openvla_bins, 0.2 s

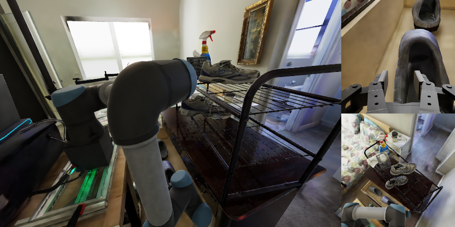R -5 404 677, -42 13 90, 87 -24 44, 35. Camera 442, -5 -90 -43

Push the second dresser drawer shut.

123 103 104 120 134 126 106
